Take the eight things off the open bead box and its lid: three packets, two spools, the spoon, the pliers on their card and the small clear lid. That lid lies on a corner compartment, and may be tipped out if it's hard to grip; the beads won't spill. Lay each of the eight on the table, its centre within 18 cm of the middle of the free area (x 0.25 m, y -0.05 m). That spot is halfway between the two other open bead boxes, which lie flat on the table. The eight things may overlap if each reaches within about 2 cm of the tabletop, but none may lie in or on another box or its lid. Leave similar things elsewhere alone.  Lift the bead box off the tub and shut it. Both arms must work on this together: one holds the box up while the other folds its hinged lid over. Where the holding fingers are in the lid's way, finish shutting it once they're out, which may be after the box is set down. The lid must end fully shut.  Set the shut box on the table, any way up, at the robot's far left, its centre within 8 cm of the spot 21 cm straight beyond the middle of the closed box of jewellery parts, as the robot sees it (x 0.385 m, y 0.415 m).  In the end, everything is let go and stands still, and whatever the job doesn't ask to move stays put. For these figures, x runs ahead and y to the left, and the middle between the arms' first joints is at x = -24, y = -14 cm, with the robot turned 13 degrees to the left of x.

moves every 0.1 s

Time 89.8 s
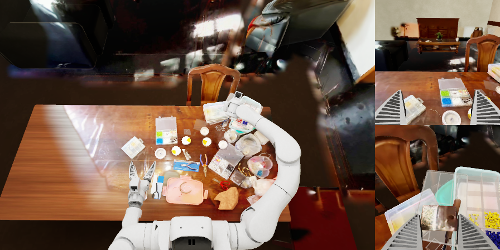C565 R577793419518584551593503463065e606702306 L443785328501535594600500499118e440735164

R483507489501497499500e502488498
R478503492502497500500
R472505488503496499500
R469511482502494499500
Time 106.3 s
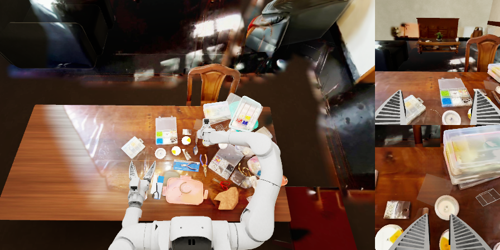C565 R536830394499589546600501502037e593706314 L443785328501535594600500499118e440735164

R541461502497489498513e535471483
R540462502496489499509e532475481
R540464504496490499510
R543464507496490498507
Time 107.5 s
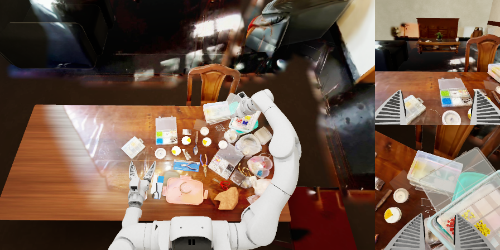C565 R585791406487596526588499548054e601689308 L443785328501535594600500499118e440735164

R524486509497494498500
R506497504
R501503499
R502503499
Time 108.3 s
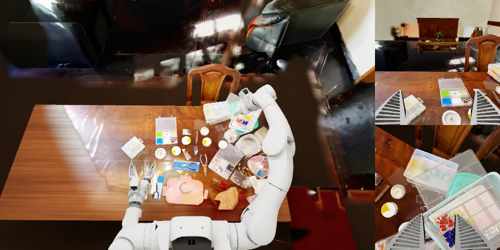C565 R588789408487596524586499551054e598691310 L443785328501535594600500499118e440735164

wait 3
R500512502503499502500
R500524504506497504500
R496528503507497506500
R496528503506498506500
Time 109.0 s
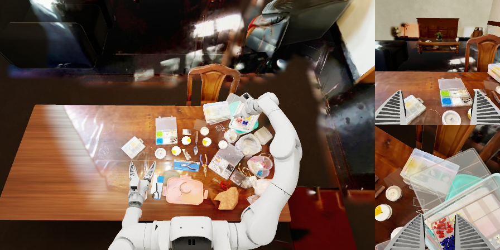C565 R589798409483594530584498554054e604693307 L443785328501535594600500499118e440735164

R496520502503499504500
R496513502
R495507503
R496504503
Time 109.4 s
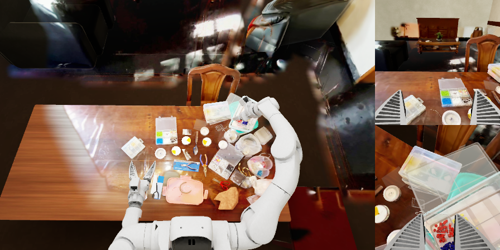C565 R589804409481593531584499555054e606697306 L443785328501535594600500499118e440735164

R495503503
R495502503
R496502503
R496501503e502506499
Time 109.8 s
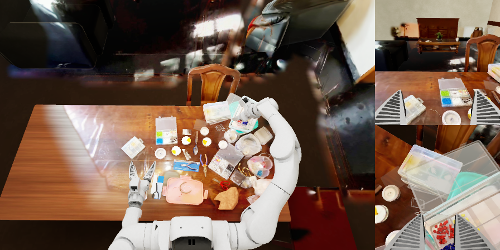C565 R588805410480593532583499555054e606698306 L443785328501535594600500499118e440735164

R496500503
R501503499
hold
hold
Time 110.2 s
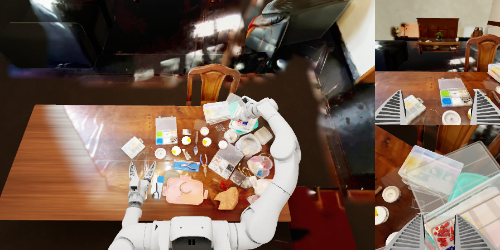C565 R588806410480593532584499555054e606699306 L443785328501535594600500499118e440735164

R498498501
R498498501
R499499501500500501495
R499499501500500501495
R499500500501500500491
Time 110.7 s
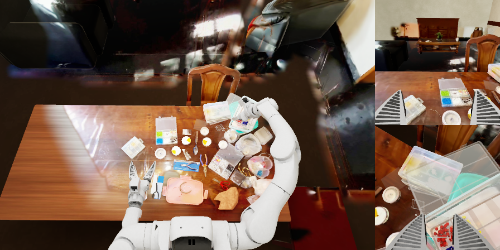C565 R588806410480593532584500555049e606700306 L443785328501535594600500499118e440735164

R498500500501500500491
R498498501500500501491
R498498501500500501491
R500500500500500500491
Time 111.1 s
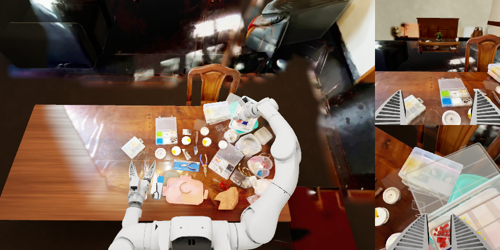C565 R588806410480593532584499555040e606699306 L443785328501535594600500499118e440735164

R500501499500500500495
R500500500500500500495
R499486499500500500495
R497472497500500500506
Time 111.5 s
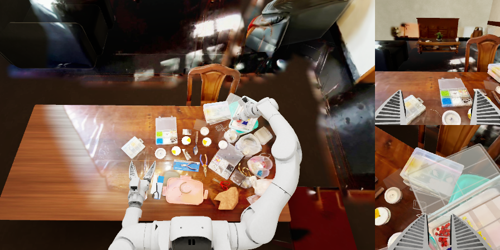C565 R587803409479593532584500555040e607697305 L443785328501535594600500499118e440735164

R490462489
R484459482
R491473487
R499488497
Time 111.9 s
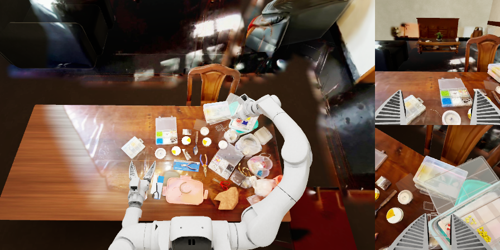C565 R582791405479592532583500555040e610688302 L443785328501535594600500499118e440735164

R503498499
R503500499
R502500499
R502500499
R502500499
hold
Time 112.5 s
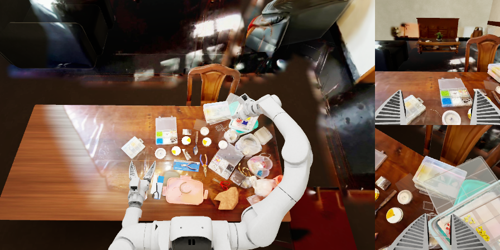C565 R582791405479592532584500555040e610688302 L443785328501535594600500499118e440735164

hold
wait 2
R491509492500504500500
R481517485500508500500
R474519481500509500500
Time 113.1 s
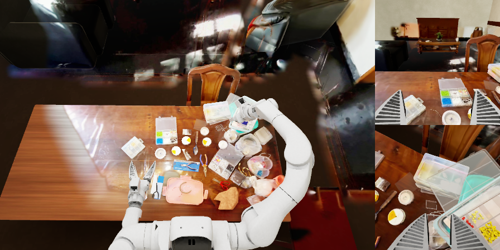C565 R578796401483593534588499548040e612689300 L443785328501535594600500499118e440735164

R484512488500505500500
R484513487500505501500
R478518485500508501500
R474522482500509501500
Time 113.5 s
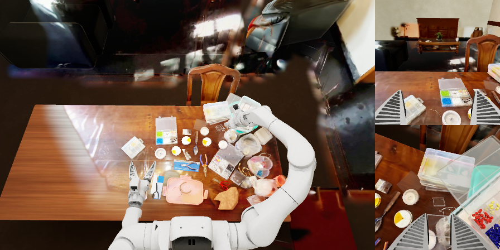C565 R571802395486593535592499538040e614691299 L443785328501535594600500499118e440735164

R483514489500505500500
R483515489500505500500e503514499
R478519488501508501500e503517499
R476528480500509501500
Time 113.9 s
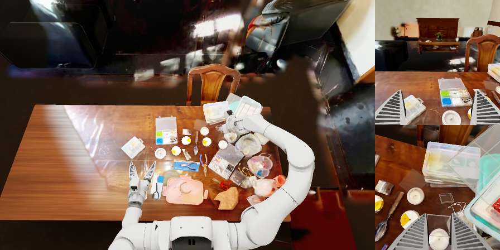C565 R564809389490593537596499528040e615695298 L443785328501535594600500499118e440735164

R484517488500506501500
R483517489500506501500
R480521488500508501500
R475526483500509501500
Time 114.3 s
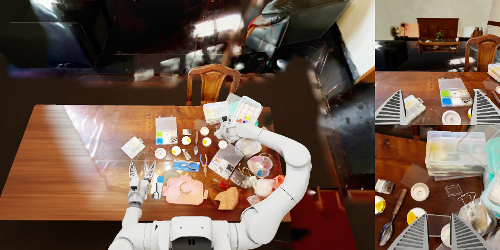C565 R558817384494593537598499518040e614700299 L443785328501535594600500499118e440735164

R483517489500505500500
R483519489500505500500
R480523489501508501500e493522506
R476528484500509501500e491525507
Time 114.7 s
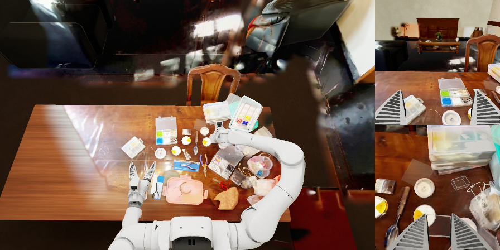C565 R551825380498592539600499508040e612705302 L443785328501535594600500499118e440735164

R485521487499506501500
R484521488499506501500
R481524487500509501500
R477529483500509500500
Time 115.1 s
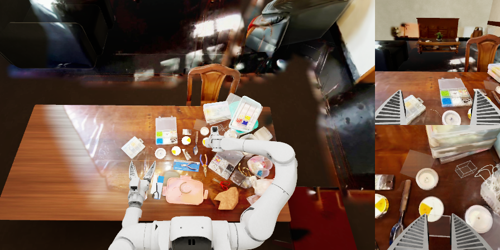C565 R545834375502592538600499496040e608712304 L443785328501535594600500499118e440735164

R483520488500505500500e485508510
R485522489500504501500e484508510
R485526492501506501500
R484532490500507501500
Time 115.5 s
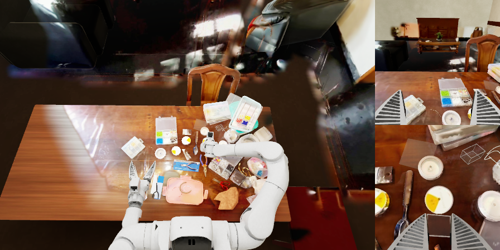C565 R540843370505592538599500488040e602717308 L443785328501535594600500499118e440735164

R489522491499504500500
R494513496
R497510501e491497506
R497509502e491495506
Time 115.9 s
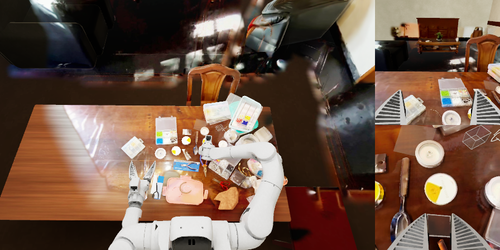C565 R538850367506593536599499486040e598721309 L443785328501535594600500499118e440735164

R496504506
R498501505501500501515
R499501501501500501515
R500495500501500500510e497488504
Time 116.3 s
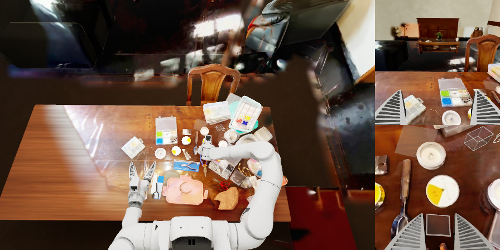C565 R539851368506593537599499486052e597719310 L443785328501535594600500499118e440735164

R499489501e496483505
R495473506
R496466505
R499477504
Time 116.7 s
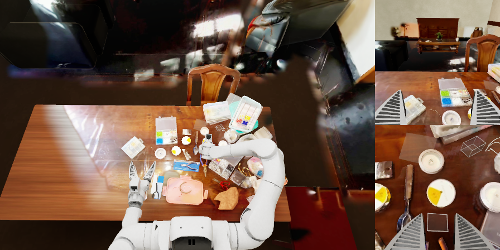C565 R538842368506592538599499486053e597713311 L443785328501535594600500499118e440735164

R498490504
R498497502
R498498501
R497498501
R498499502
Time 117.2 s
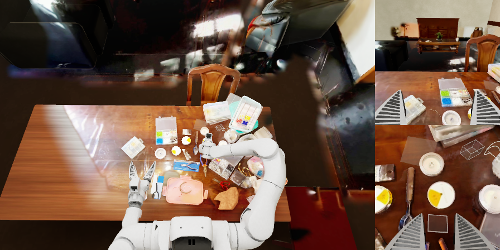C565 R538841368506592538599499486053e598711311 L443785328501535594600500499118e440735164

R498499502
hold
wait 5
R517488504501503498495
R535475508503506496495
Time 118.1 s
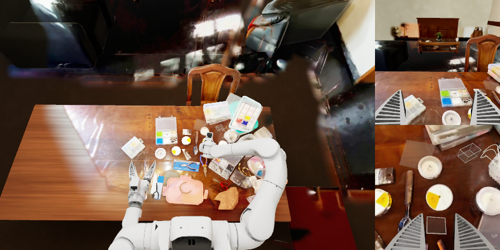C565 R542838370508592539599498484049e599709310 L443785328501535594600500499118e440735164

R546469511504507495491
R547467513505507495491
R547466514505507495491e512467492
R546467513505507495491e508465492
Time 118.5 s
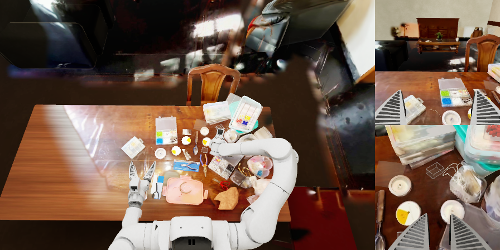C565 R560826373519589542596492474035e606700306 L443785328501535594600500499118e440735164

R542463517506506495491
R543465515506506495491
R546466513505507494494
R545466512505507494500e505471490
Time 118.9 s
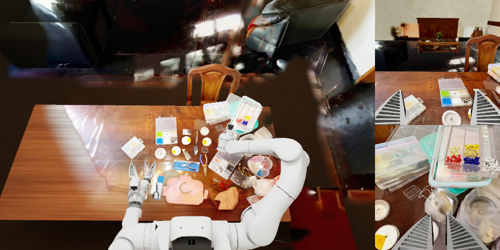C565 R578814378529584545593487465023e610690302 L443785328501535594600500499118e440735164

R545467512505507495500e503470490
R542464515506506495500
R543465514506506495500
R545466512505507495500
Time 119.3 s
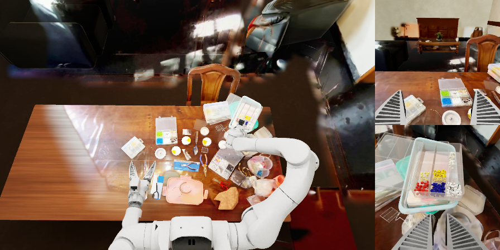C565 R595801382539579548588483456023e612681297 L443785328501535594600500499118e440735164

R545466512505507495500
R546466512505507494500
R528479507503504496500e501488494
R511492503e498492498
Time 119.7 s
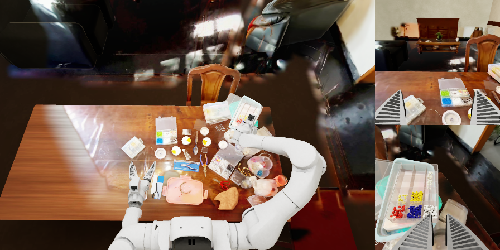C565 R608791386547574548584480449023e614677294 L443785328501535594600500499118e440735164

R503498500
R503499500
R502499499
R502500499
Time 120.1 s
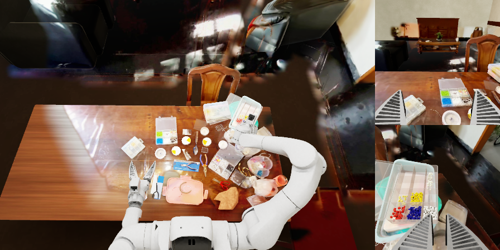C565 R608791386547574548584480449023e613676294 L443785328501535594600500499118e440735164

hold
hold
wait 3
R504511505
R508522509
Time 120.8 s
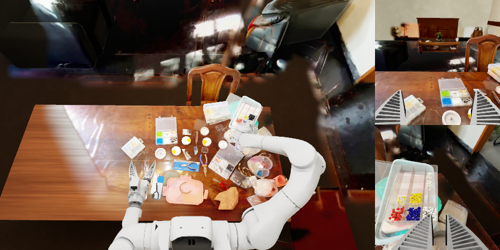C565 R610793387547574548583481448023e613677294 L443785328501535594600500499118e440735164

R510527510
R510525510
R510522510
R509520511
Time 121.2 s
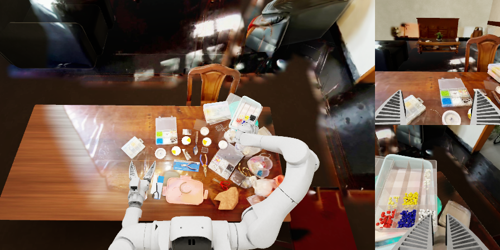C565 R614802391547574548583481448023e613683298 L443785328501535594600500499118e440735164

R506517509
R503513507
R500507504499499500477
R498503502499499500477
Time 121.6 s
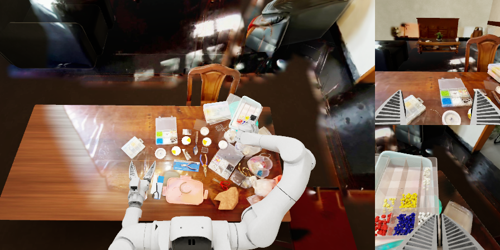C565 R616806393547574548583480448004e612686299 L443785328501535594600500499118e440735164

R498501501500499501495e503503498
R498501501e503503498
R498501501
R498501501
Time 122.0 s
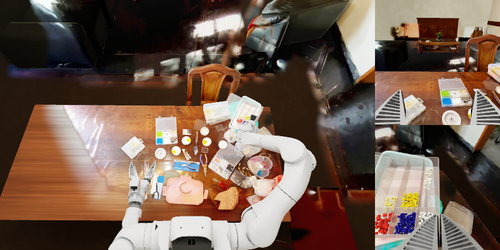C565 R616806393547574548583481448003e613686298 L443785328501535594600500499118e440735164

R497493501
R497485501
R494474499
R492468496
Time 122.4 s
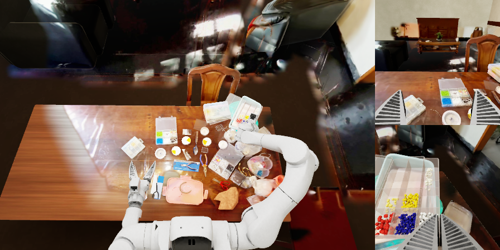C565 R614801392546575548584480449003e613683297 L443785328501535594600500499118e440735164

R488462490
R485459486
R492473492
R499489499
